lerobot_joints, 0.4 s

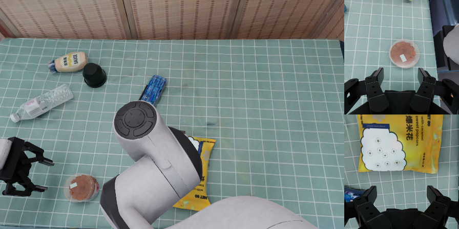R joints 12 -12 35 -153 10 144 91, 289 43 150, 2 0 -100, -99 14 -2, 85. L joints 5 -23 34 -165 -6 125 84, 242 347 136, -11 -45 -89, -99 4 10, 60. Camera 141 -27 850, 37 3 -93, 2 -100 -3
{"right_j1.pos": 12.1, "right_j2.pos": -11.8, "right_j3.pos": 35.1, "right_j4.pos": -153.5, "right_j5.pos": 10.2, "right_j6.pos": 144.0, "right_j7.pos": 91.3, "right_grip.pos": 100, "left_j1.pos": 4.6, "left_j2.pos": -23.2, "left_j3.pos": 33.9, "left_j4.pos": -164.8, "left_j5.pos": -6.5, "left_j6.pos": 124.5, "left_j7.pos": 84.4, "left_grip.pos": 70}

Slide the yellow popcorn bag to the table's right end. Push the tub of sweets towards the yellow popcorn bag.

{"right_j1.pos": 11.0, "right_j2.pos": -0.5, "right_j3.pos": 37.5, "right_j4.pos": -150.2, "right_j5.pos": 0.5, "right_j6.pos": 149.7, "right_j7.pos": 101.9, "right_grip.pos": 100, "left_j1.pos": 3.3, "left_j2.pos": -16.4, "left_j3.pos": 36.7, "left_j4.pos": -165.4, "left_j5.pos": -10.3, "left_j6.pos": 129.0, "left_j7.pos": 90.6, "left_grip.pos": 71}
